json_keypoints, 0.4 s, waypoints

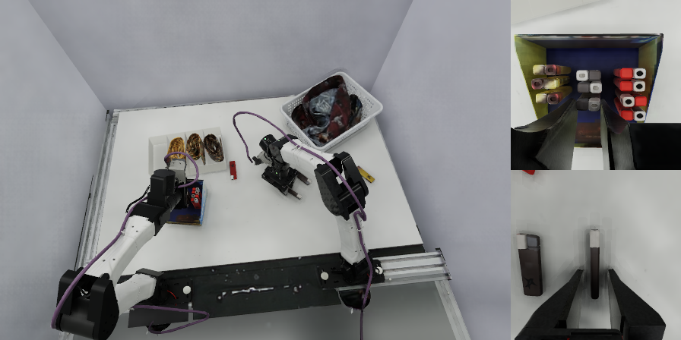R 318 -143 16, 0 1 -100, -74 67 1, 30. L 296 226 91, 70 -12 -70, -16 -99 0, 23. Camera -128 -1 987, 48 -3 -87, -9 -100 -2
{"right": {"points": [318.3, -144.0, 135.9, 336.8, -159.6, 15.7, 299.8, -126.0, 16.1]}, "left": {"points": [211.2, 240.0, 174.9, 292.1, 205.0, 90.7, 299.1, 247.4, 90.8]}}

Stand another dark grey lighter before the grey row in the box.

{"right": {"points": [318.3, -144.0, 135.9, 325.7, -149.5, 15.8, 310.9, -136.1, 16.0]}, "left": {"points": [212.8, 239.2, 172.8, 290.9, 197.6, 86.7, 300.3, 254.8, 87.2]}}
